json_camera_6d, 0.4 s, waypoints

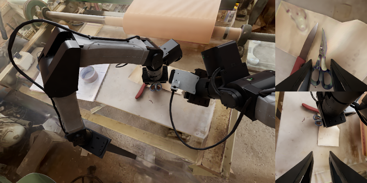R 171 -13 482, -20 -3 98, 25 -97 2, 35. L 84 -52 640, 15 22 96, 99 -5 -15, 42. Camera 571, -20 -49 -85
{"right": {"position": [0.171, -0.013, 0.482], "rotation": [-0.947, -0.247, -0.205, 0.247, -0.969, 0.024], "gripper": 0.035}, "left": {"position": [0.084, -0.052, 0.640], "rotation": [-0.019, -0.974, 0.225, 0.988, -0.053, -0.146], "gripper": 0.042}}

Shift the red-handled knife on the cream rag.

{"right": {"position": [0.171, -0.013, 0.482], "rotation": [-0.948, -0.244, -0.204, 0.245, -0.969, 0.023], "gripper": 0.036}, "left": {"position": [0.081, -0.070, 0.612], "rotation": [-0.016, -0.973, 0.229, 0.988, -0.051, -0.146], "gripper": 0.042}}
